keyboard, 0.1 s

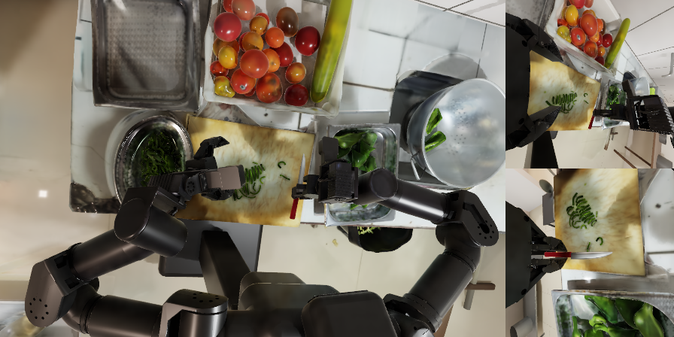R 399 964 -205, -4 94 -34, 98 -3 -19, 15. L 170 875 -91, 64 76 11, 17 0 -99, 103. Camera 1195, 25 96 -12, 97 -25 0

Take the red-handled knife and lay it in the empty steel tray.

R> a9 r6 w7 e4 x15
